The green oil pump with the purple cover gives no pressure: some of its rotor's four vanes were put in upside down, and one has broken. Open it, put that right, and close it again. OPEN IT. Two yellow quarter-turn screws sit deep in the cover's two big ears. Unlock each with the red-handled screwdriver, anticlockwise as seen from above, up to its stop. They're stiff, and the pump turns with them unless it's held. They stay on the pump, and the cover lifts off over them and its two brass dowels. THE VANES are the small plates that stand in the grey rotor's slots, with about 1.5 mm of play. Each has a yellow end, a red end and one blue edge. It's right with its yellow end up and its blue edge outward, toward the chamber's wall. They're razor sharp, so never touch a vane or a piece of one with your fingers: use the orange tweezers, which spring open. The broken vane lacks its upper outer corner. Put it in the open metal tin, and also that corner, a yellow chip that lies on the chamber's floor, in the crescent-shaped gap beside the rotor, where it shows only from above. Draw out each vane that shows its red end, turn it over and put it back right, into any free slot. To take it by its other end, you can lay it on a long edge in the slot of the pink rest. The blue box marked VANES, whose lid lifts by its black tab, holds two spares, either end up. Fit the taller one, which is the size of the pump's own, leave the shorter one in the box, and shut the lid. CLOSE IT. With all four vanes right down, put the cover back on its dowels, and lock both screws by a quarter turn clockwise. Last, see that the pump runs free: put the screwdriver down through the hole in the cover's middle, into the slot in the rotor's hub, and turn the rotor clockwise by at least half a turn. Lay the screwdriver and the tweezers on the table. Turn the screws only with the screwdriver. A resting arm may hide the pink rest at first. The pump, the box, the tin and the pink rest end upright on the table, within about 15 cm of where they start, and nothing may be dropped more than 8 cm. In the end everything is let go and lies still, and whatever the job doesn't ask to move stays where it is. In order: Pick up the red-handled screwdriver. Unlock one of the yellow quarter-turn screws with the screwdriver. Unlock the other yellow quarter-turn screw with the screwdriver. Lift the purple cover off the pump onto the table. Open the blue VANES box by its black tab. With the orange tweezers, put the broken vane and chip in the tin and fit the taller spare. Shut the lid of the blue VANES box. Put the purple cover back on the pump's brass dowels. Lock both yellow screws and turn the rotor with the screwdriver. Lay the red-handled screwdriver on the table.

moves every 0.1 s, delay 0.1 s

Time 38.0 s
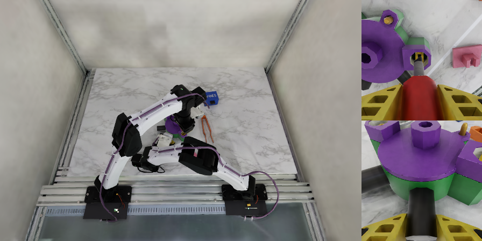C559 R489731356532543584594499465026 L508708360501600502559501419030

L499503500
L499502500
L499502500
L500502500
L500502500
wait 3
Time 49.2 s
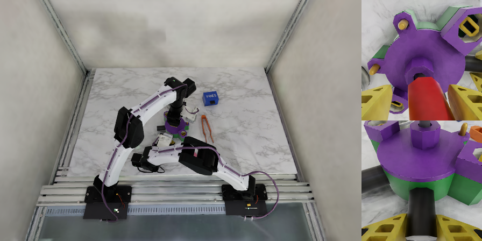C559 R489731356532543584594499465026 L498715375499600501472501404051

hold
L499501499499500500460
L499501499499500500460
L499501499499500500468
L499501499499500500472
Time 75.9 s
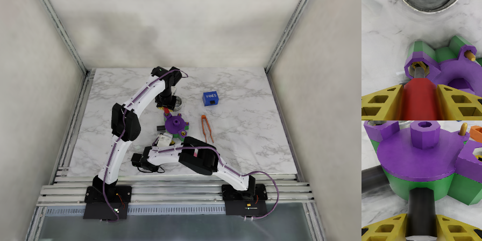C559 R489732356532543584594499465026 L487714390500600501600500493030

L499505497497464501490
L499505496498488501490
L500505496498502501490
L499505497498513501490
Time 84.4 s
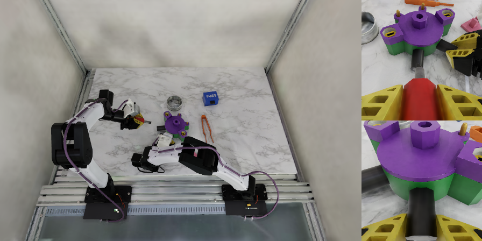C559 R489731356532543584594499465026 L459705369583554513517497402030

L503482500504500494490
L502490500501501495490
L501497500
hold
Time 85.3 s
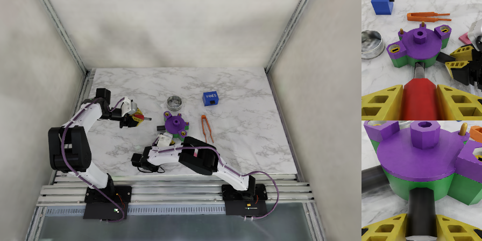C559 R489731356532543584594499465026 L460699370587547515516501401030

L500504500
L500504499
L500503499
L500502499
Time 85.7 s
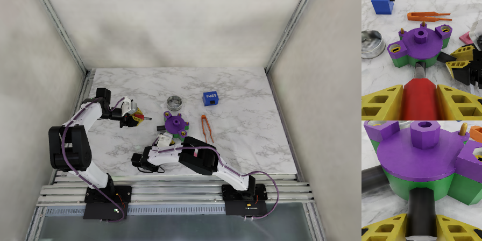C559 R489731356532543584594499465026 L460700370587547515516500401030

hold
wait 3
R500500500500500500525
R500500500500500500525
R500500500500500501521
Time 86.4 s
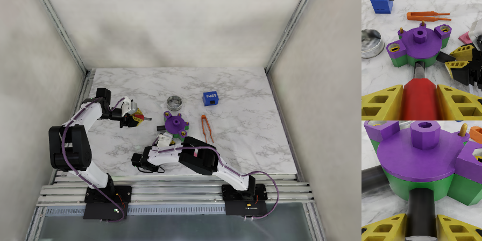C559 R489731356533543584594496466049 L460700370587547514516500401030

R499502500500501503500
R498502500500501504500
R498502500500501504500
R497491497500501504500
R497480495500501504500
R499463495498501504500
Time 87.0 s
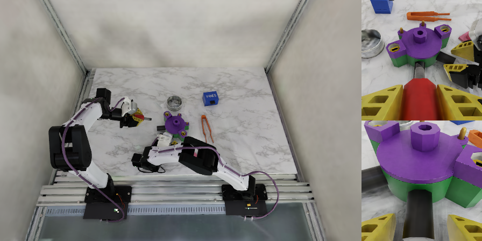C559 R490731356533542584594494466049 L460700370587547514516500401030

R499447496495501505500
R502443504488501507510
R508449511481501506510
R513464518475499505506
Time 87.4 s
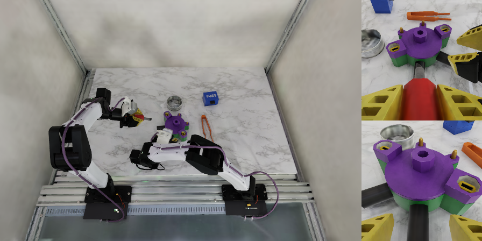C559 R490717357531549582594496466058 L460700370587548514516500401030

R516478523472497504500
R512487522472492506500
R503491518475488510500
R495494511482488511500
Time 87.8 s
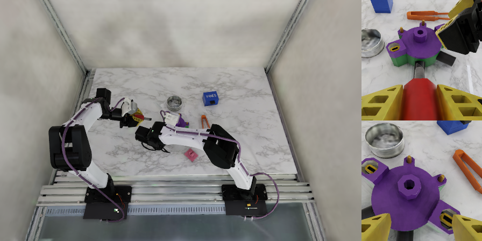C559 R498711365531567567594489468059 L460700370587548514516500401030

R492498510486487511500
R489500510489487512500
R490500511491489512500
R489495513493490513500
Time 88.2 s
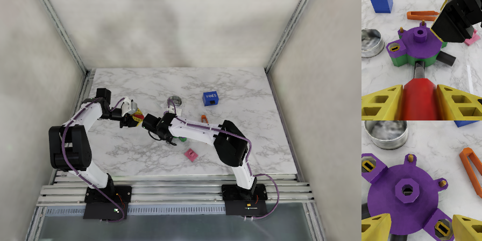C559 R500712368523577560597488479059 L460700370587548514516500401030

R487492510496493512500
R487495507498494512500
R487498506499495511500
R489500507499495511500
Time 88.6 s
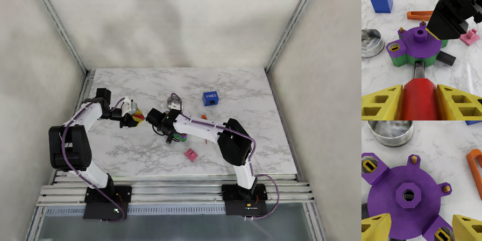C559 R500713369518580557598489485059 L460700370587548514516500401030

R488498509499496511500
R488494508500497512500
R487491507501498511500
R487490505501499511500
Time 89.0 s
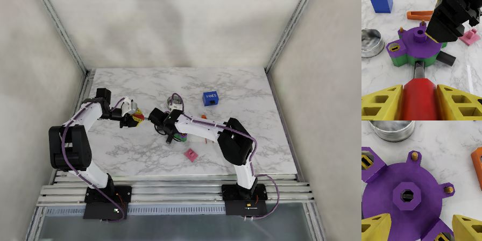C559 R500715370516582556599490488059 L460700370587548514516500401030

R488489505502499510500
R488489505502499510500
R488489505502499510500
R490490505501500509500
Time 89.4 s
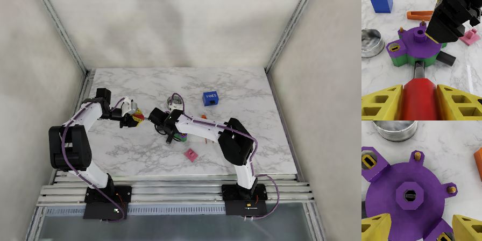C559 R499714371512582556599493488059 L460700370587548514516500401030

R493494504501500506500
R496499502500500503500
R498500501
R499501500
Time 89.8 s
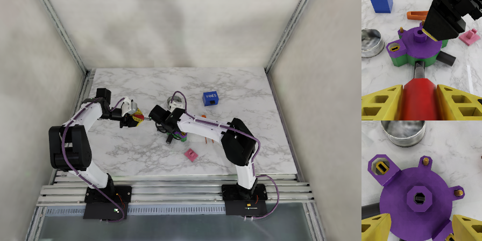C559 R497712372508582557599499488059 L460700370587548514516500401030

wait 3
R500507505
R500512510
R500513510
R501518509
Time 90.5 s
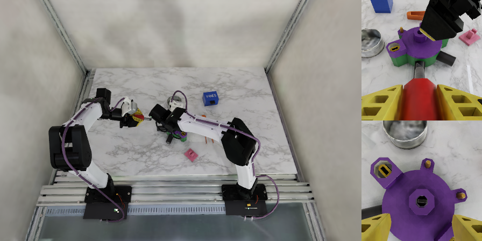C559 R497712374506582558599501488059 L460700370587548514516500401030

R500522507
R500525506498499497500
R500525506498500497500
R500528505498500497500
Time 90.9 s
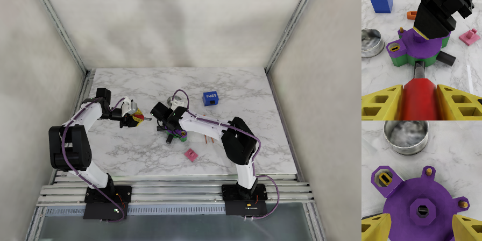C559 R497713376505581559599503488059 L460700370587548514516500401030

R500530504497500496500
R501530504497499496500
R501528504497499496500
R501525502497500496500
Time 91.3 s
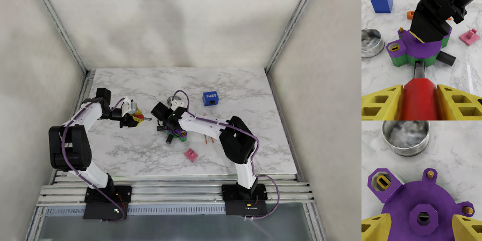C559 R497715377505581559599503488059 L460700370587548514516500401030

R500523501497500496500
R500522499497500496500
R500520500497500497500
R500519500498500497500
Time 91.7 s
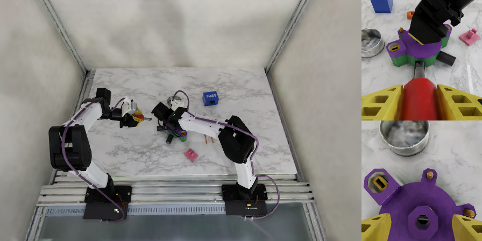C559 R497716378505581558599502488059 L460700370587548514516500401030

R500520499497500496500
R501517499498500497500
R501511499
R501503499
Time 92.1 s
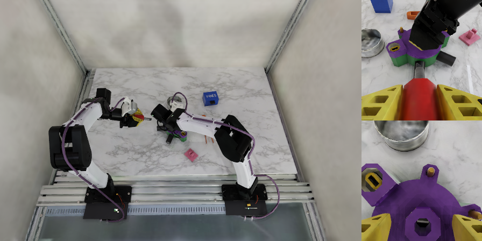C559 R498721378508582557599499488059 L460700370587548514516500401030

hold
hold
R500500499500500500460
R500499500500500500460
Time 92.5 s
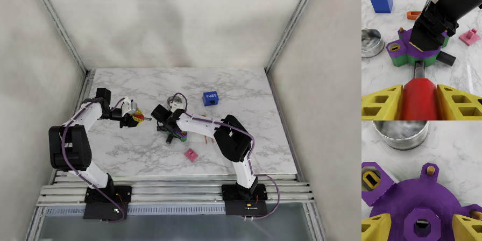C559 R497721378507582557599499488041 L460700370587548514516500401030

R500499500500500500460
R500499500500500500469
R500499500500500500469
R500499500500500500469
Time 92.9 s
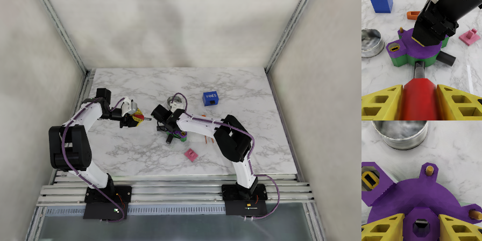C559 R497721378507582557599499488032 L460700370587548514516500401030

R499499500500494500490
R498498500500488500490
R498498500500482500490
R498498500499478500490
R497498501499476499490
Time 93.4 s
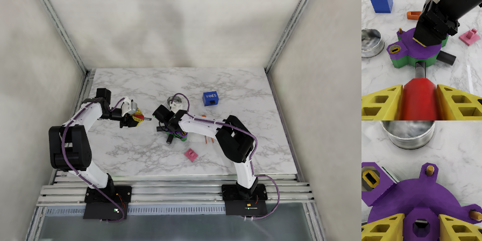C559 R497721378501581558600500499032 L460700370587548514516500401030

R496498501499475499490
R495498499499474499490
R495498497499473499490
R495498495499472499490
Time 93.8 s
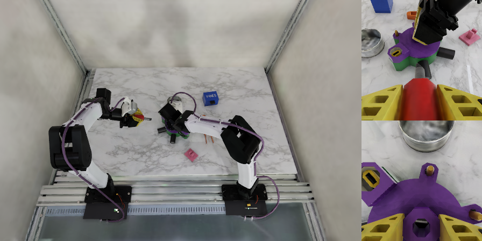C559 R497721379489581557598500519032 L460700370587548514516500401030

R495498495499472499490
R495498494499472498490
R494498493499471498490
R495498492499471498490
